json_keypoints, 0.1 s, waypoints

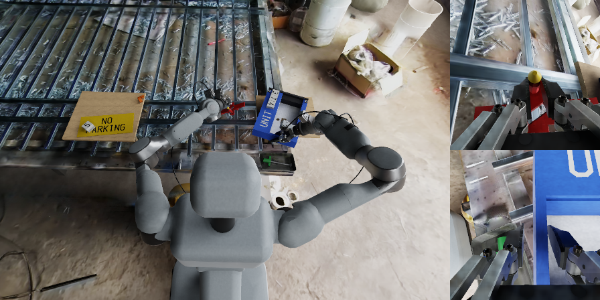R 518 -256 142, 20 59 -79, 94 -33 -1, 31. L 765 -30 139, 69 -36 -63, 1 -86 50, 13. Camera -197 8 1206, 51 -1 -86, 2 -100 3
{"right": {"points": [494.7, -326.3, 236.3, 494.0, -247.6, 142.1, 542.4, -264.5, 141.6]}, "left": {"points": [681.2, 12.5, 213.7, 764.8, -44.3, 146.9, 764.4, -15.9, 130.3]}}

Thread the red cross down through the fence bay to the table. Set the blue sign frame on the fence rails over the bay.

{"right": {"points": [493.9, -330.8, 246.4, 489.8, -250.9, 152.0, 546.8, -271.2, 151.7]}, "left": {"points": [681.5, 29.5, 186.0, 764.5, -18.9, 113.3, 764.0, -1.3, 103.9]}}
